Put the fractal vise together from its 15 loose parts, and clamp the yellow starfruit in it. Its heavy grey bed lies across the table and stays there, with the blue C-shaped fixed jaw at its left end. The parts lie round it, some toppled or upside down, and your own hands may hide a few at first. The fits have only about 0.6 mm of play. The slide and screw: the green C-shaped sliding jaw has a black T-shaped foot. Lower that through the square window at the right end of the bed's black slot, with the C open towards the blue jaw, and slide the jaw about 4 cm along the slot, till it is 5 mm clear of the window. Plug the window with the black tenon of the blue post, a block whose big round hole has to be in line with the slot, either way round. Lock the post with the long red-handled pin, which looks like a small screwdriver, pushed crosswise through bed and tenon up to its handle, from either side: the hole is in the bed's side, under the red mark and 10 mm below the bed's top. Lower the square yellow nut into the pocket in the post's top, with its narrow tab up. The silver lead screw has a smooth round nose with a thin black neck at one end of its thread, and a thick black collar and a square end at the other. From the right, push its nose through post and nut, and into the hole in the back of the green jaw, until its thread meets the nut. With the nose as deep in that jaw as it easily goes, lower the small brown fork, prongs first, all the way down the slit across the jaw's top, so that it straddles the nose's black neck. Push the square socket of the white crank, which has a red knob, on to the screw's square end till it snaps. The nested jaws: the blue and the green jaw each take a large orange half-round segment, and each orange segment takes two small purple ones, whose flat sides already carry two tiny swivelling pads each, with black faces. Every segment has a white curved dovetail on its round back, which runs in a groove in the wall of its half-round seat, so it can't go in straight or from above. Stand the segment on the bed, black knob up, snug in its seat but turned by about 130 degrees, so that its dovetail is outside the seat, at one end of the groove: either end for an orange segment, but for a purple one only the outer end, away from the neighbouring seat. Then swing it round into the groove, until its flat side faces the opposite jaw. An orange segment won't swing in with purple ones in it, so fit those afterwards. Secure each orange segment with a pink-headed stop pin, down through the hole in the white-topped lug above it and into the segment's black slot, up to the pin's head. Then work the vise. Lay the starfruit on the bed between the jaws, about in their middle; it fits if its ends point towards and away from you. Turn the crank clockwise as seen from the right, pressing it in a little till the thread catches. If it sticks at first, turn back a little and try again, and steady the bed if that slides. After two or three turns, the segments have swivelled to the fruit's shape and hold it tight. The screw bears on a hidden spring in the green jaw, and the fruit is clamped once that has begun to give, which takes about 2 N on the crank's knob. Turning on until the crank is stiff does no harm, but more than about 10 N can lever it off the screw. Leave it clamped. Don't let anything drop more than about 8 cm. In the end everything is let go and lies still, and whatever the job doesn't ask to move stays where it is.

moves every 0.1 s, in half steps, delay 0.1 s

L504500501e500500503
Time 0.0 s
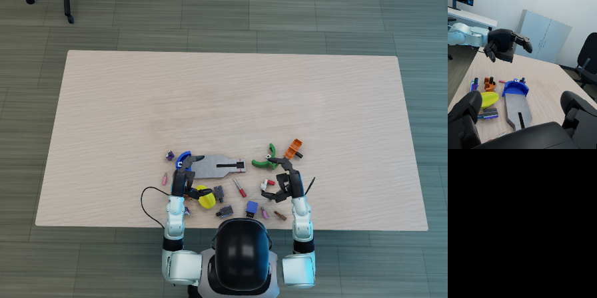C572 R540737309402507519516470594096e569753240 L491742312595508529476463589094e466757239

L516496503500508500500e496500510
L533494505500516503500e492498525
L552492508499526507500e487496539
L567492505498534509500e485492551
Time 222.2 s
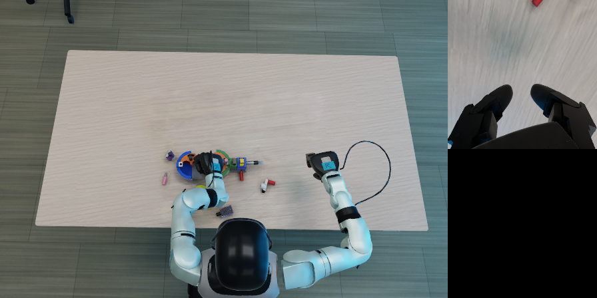C572 R584761322499600502457498590023e596717258 L485786330451586512526501597000e478733286

L489496509
L487496509
L488494508
L489494506
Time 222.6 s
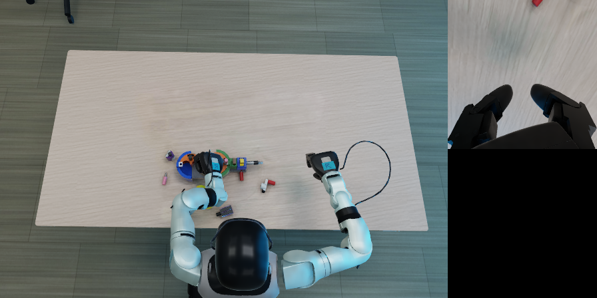C572 R584761322499600502457498590023e596717258 L485787330452587512527501596000e478733286

L488494505
L488494505
L488494505
L488494505
L489494504
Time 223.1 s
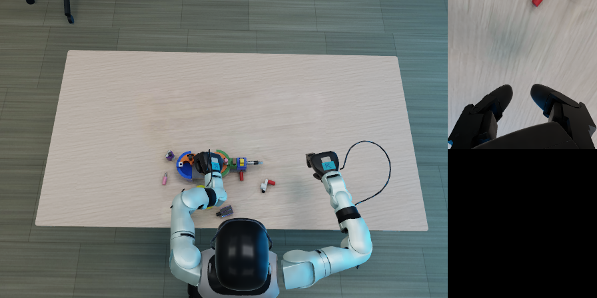C572 R584761322499600502457498590023e596717258 L485786331452587513527501596000e478733286

L489494504
L490496502
L500500500500500500500
hold
L501500498
L503500500
L506500500
L504500498
L503502500
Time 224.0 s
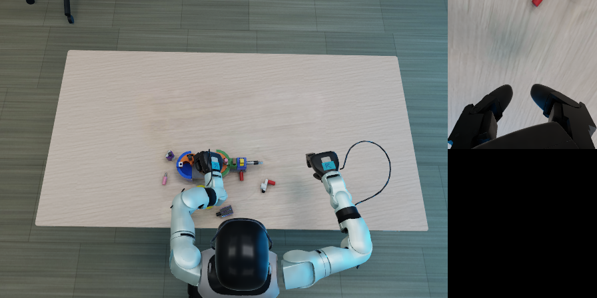C572 R584761322499600502457498590023e596717258 L485786331452587513527500596000e478733286

L502502501
L499502507
L498502511
L499504507
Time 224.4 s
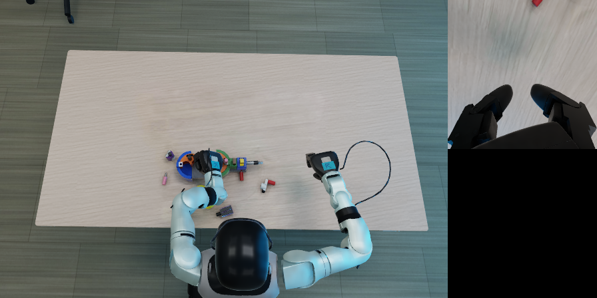C572 R584761322499600502457498590023e596717258 L485786332452587513527500596000e478733286

L498504509
L498504509
L498504506
L498504506
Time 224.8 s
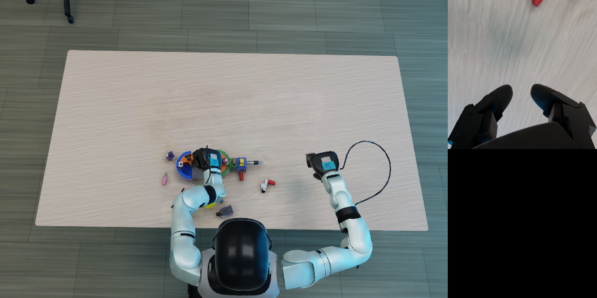C572 R584761322499600502457498590023e596717258 L484786334452587513526500596000e478733287

L495504509
L496502507
L495502506
L493502508
